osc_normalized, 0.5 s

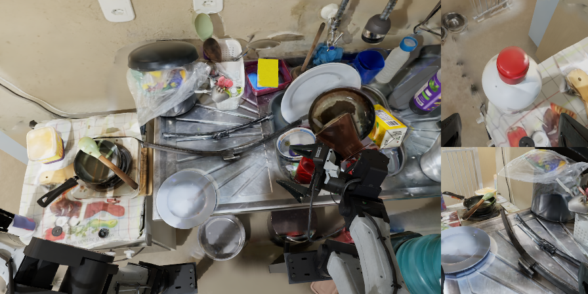R 236 -136 191, 49 87 -11, 87 -49 -2, 97. L 172 645 130, 39 61 -70, 85 -52 2, 70. Camera 3 46 884, 40 -2 -92, -9 -100 -1

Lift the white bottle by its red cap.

[0.000, 0.000, 0.000, 0.000, 0.000, 0.000, -0.99, 0.064, 0.142, -0.122, -0.003, 0.006, 0.013, -0.41]
